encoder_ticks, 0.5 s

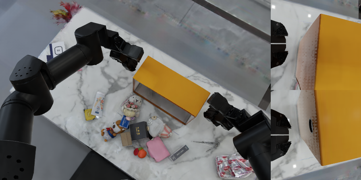R joints -65 -28 93 -68 -28 27 33, 532 -91 102, 17 38 -91, 98 -13 13, 3. L joints -46 39 -55 -53 -4 2 -57, 534 293 101, 18 -38 -91, -98 -12 -14, 2. Camera 185 57 1122, 24 16 -96, 55 -83 0
1305,1725,3103,1275,1731,2356,2427,3,1524,2497,1420,1447,2006,2065,1397,2

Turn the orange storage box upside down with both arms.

1261,1823,3151,1403,1772,2325,2550,2,1446,2427,1361,1539,1949,2041,1319,2
